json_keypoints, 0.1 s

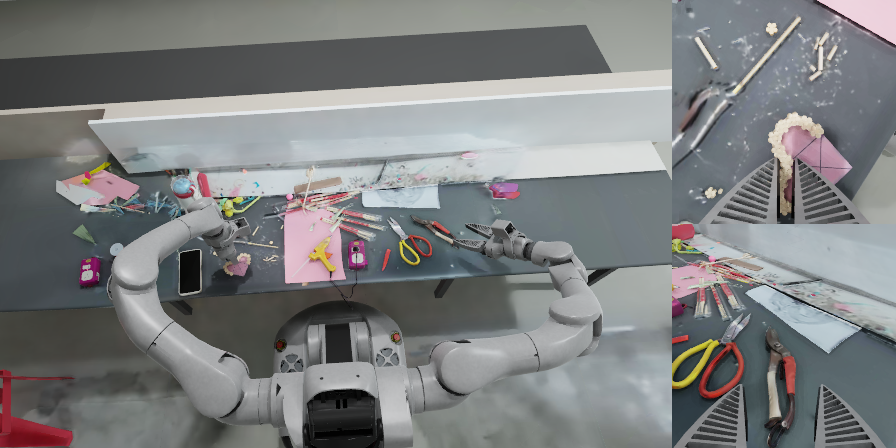R 527 -465 86, 58 55 -60, 69 -72 1, 69. L 504 338 56, 0 -1 -100, -88 -47 0, 12. Camera -81 0 1358, 47 -2 -88, -7 -100 -2
{"right": {"points": [457.3, -531.1, 158.5, 496.1, -433.0, 86.1, 557.5, -497.3, 86.6]}, "left": {"points": [503.6, 338.8, 176.2, 490.0, 330.6, 56.2, 518.3, 345.7, 56.2]}}

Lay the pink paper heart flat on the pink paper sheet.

{"right": {"points": [457.2, -530.9, 158.6, 495.8, -432.4, 86.2, 558.0, -497.6, 86.8]}, "left": {"points": [515.6, 305.5, 179.5, 504.4, 299.0, 59.5, 527.1, 311.1, 59.5]}}
